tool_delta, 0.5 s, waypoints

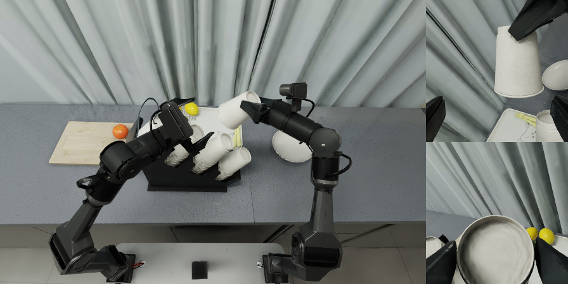R 120 445 433, -68 19 71, 71 40 58, 63. L -22 438 370, 67 20 71, 52 56 -65, 90. Camera 883, 2 83 56, 100 -3 0

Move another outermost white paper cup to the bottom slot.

R385613458481489524490 L387464403503471487502
